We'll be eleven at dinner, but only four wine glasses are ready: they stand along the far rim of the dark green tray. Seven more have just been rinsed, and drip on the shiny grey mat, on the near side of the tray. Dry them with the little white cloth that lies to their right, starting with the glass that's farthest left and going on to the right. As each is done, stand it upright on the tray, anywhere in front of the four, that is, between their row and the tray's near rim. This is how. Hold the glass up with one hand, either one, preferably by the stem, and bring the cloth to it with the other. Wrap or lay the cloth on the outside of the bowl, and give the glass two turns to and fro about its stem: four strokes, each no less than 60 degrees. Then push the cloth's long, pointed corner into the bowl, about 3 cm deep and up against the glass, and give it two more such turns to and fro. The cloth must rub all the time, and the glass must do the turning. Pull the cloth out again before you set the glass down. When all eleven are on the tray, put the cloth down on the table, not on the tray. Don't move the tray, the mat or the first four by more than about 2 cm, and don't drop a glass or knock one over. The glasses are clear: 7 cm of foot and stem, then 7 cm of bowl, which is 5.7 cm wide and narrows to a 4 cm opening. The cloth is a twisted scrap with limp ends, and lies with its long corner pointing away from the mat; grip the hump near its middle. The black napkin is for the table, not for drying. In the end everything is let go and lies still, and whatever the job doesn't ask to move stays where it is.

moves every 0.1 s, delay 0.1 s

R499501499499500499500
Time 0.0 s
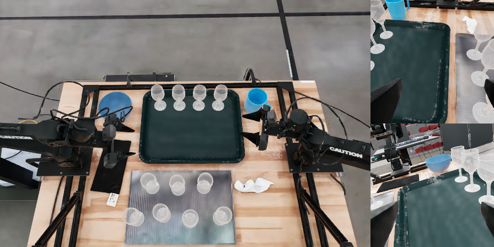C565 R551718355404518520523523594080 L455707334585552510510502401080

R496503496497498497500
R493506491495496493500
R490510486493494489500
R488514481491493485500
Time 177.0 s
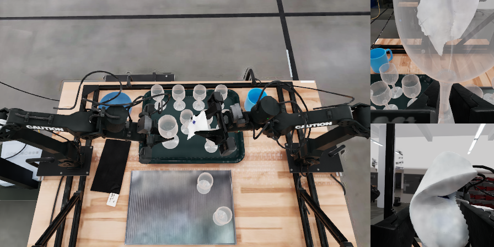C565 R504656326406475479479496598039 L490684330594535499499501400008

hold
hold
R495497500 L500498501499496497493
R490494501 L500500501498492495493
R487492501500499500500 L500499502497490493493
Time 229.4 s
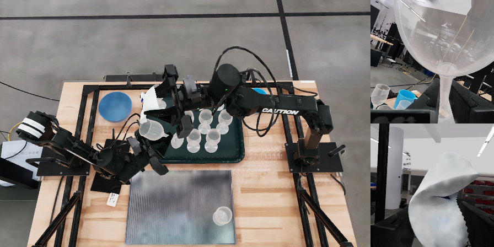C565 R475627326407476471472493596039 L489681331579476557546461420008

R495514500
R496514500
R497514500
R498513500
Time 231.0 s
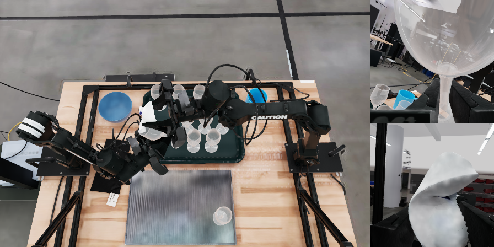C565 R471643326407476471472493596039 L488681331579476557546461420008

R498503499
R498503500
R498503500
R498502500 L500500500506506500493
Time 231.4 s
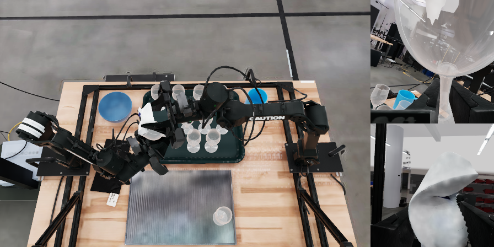C565 R470645326407475471472493596039 L488681331579476557546461420008

L500500499512512500493
L501500498515515500493
L501499497515515500493
L500499497515516499493
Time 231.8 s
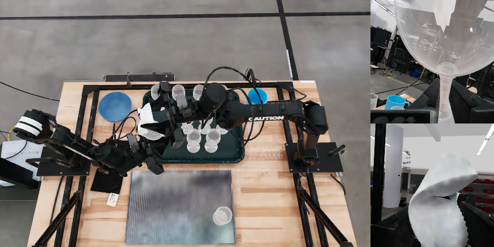C565 R469646326407476471472493596039 L489681331587469540532473409008

L500499497515516499493
L500500497515515500493
L500499497515515500493
L500499497515516500493
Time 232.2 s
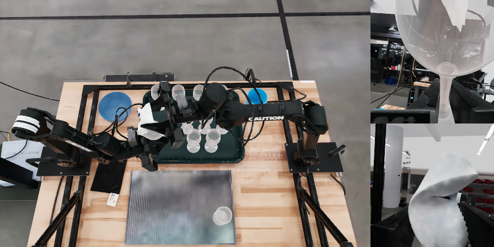C565 R469645326407475471472493596039 L489681330592464513511492401008

L500499497515516500493
L500500497515516500493
L500501497515515500493
L500500497515515500493
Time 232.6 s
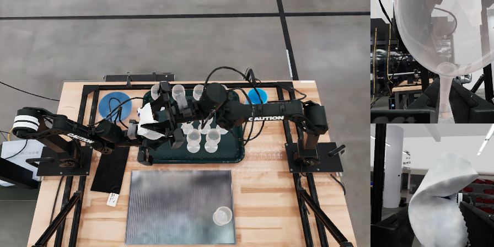C565 R469645325407475471472493596039 L489681329592464485489512401008

L500500497515516499493
L500500497515516500493
L499501497515516500493
L499501498515515500493
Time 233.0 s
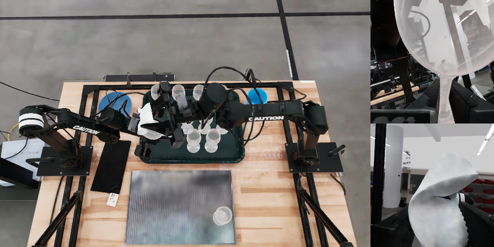C565 R469645325407475471472493596039 L489680328587469462470528409008

L499501498515515500493
L500500500503503500493
L500500500491491500493
L501500502485484500493
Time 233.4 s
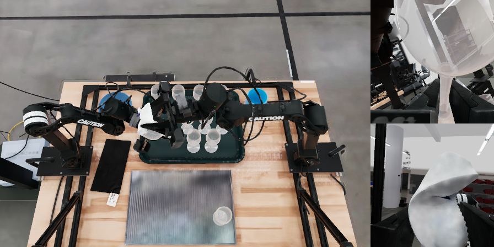C565 R469645325407475471472493596039 L489681327581475446458540418008

L501499503485484500493
L501499503485485500493
L500500502485485500493
L500499502485485500493
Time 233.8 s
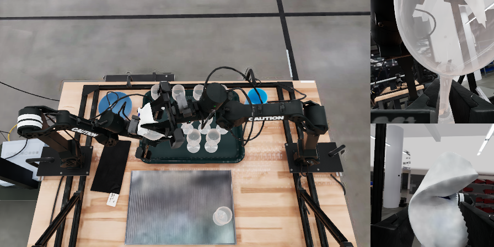C565 R469645325407475471472493596039 L490681328590466471478522405008

L500500503485484500493
L500499504485484500493
L500501503485484501493
L500500502485485500493
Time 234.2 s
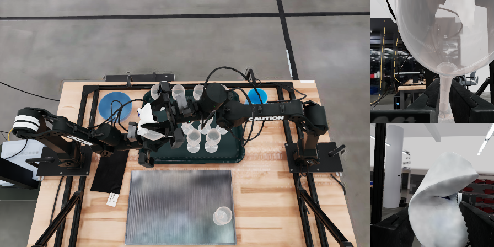C565 R469645325407475471472493596039 L489681329593463495497505400008

L499500503485485500493
L499500503485485500493
L500500503486484500493
L500501503485484501493
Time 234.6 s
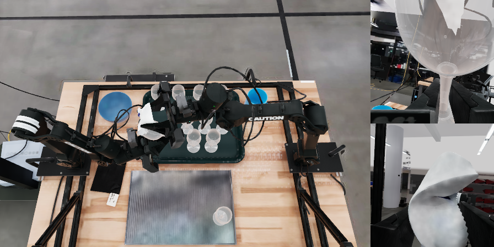C565 R469645325407475471472493596039 L489681330590466526521483404008

L499501502485484501493
L499502502485484501493
L499501502486485500493
L500500501491491500493
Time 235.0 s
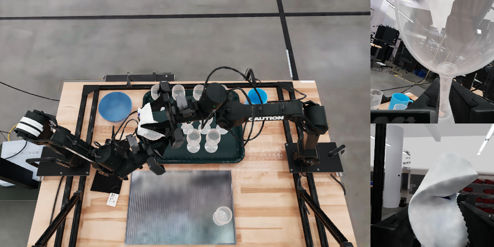C565 R469645325407475471472493596039 L488681331582474551542465416008

L500500500497497500493
hold
hold
hold
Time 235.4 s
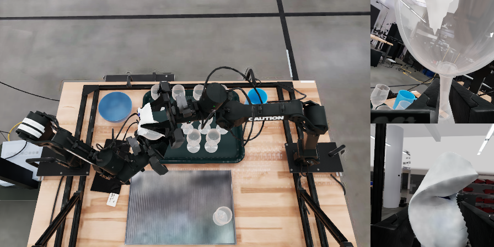C565 R469645325407475471472493596039 L488681332578476557546460420008

hold
L500501500506506500493
L501500499512512500493
L501499498515516500493
L501498497515516499493
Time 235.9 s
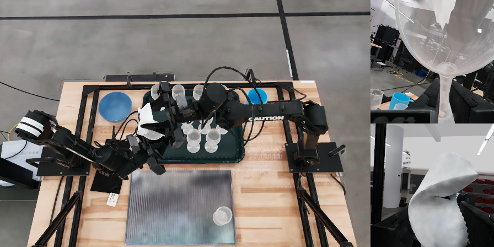C565 R469645325407475471472493596039 L489682332583473549540467414008

L500499498514515499493
L500499498514515499493
L500500498515515500493
L500500497515515500493
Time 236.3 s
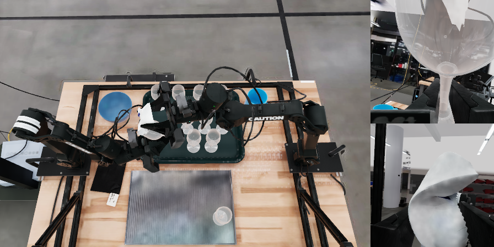C565 R469646325407475471472493596039 L489681331591465520516487402008

L500499497515515500493
L500499497515516500493
L499499497515516500493
L499499497515516500493
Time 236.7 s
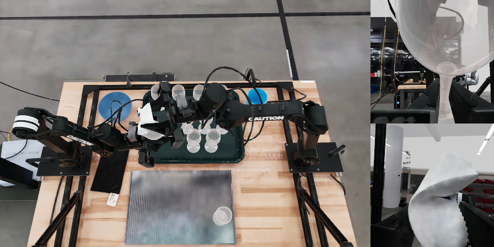C565 R469646325407475471472493596039 L490681330593464496497505400008

L500499497515515499493
L500500497515516499493
L500500497515516500493
L499500497515516500493
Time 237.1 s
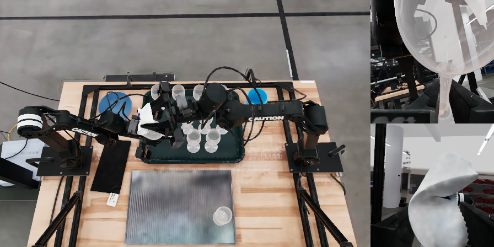C565 R469646325407475471472493596039 L489681329589467469476524406008

L499500497515515500493
L499501498515515500493
L500500499503503500493
L500499501491491500493
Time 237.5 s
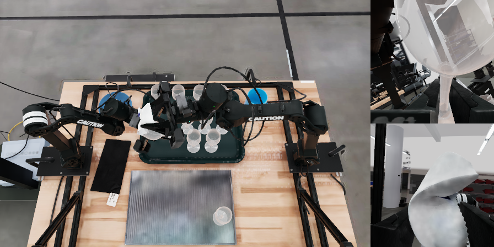C565 R469646325407475471472493596039 L489681327579476444456542421008

L501499503485484500493
L501498504485484499493
L500499503485485500493
L500498502485484500493
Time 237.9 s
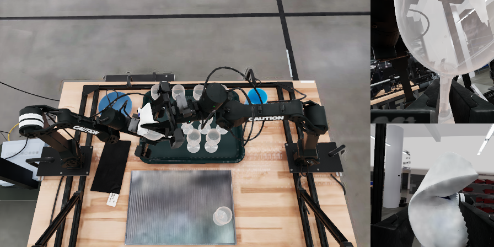C565 R469645325407475471472493596039 L489681328588468465473527408008

L500498503485484500493
L500500503485484500493
L500499504485484500493
L500500503485485500493
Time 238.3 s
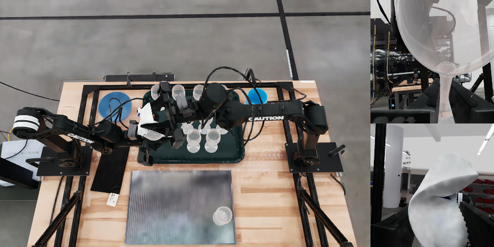C565 R469645325407475471472493596039 L490681329593464492494508400008

L499500503485485500493
L499500504485484500493
L500500504485484500493
L500500503485484500493
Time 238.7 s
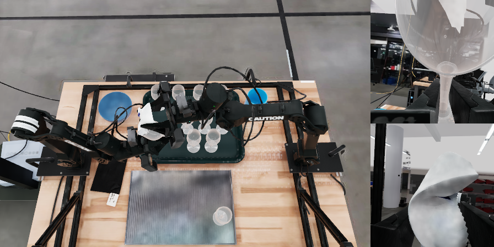C565 R469645325407475471472493596039 L489681330592464515513491401008

L499500503485484500493
L499500502485484500493
L499501503485485500493
L499501502485485500493
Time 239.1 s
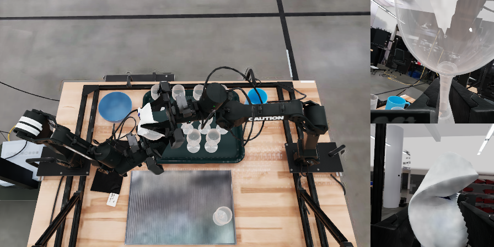C565 R469645325407475471472493596039 L489681331584471545537470412008

L500499501491491500493
L500500501497496500493
hold
hold
